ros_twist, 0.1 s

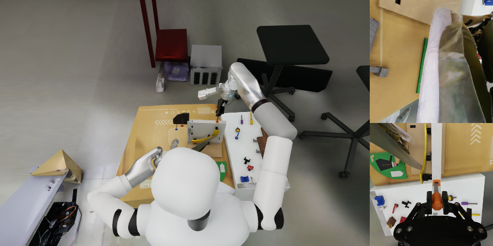R 557 -158 286, 0 18 -98, 100 -10 -1, 16. L 380 -36 64, 26 -67 -70, 16 -68 72, 70. Camera -160 33 1250, 56 -1 -83, -4 -100 -1

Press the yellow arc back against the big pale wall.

right_twist: {linear: {x: 0.000, y: 0.000, z: 0.000}, angular: {x: 0.00, y: 0.00, z: 0.00}}
right_gripper: {position: 0.000}
left_twist: {linear: {x: 0.012, y: 0.002, z: 0.001}, angular: {x: 0.00, y: 0.00, z: 0.00}}
left_gripper: {position: 0.070}
